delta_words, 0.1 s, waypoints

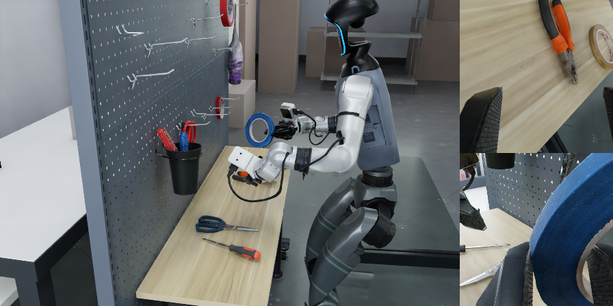R 131 461 1366, -73 -5 -68, -69 4 73, 24. L 62 514 1174, -20 43 88, 53 -71 47, 46. Camera 664, 0 36 93, 100 0 0

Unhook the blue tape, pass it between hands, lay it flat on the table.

R right 12 down 13 near 47 tipnear 4 ccw 6 tipleft 4 close 24 L right 3 up 7 away 36 tipaway 8 cw 5 tipright 6 close 1
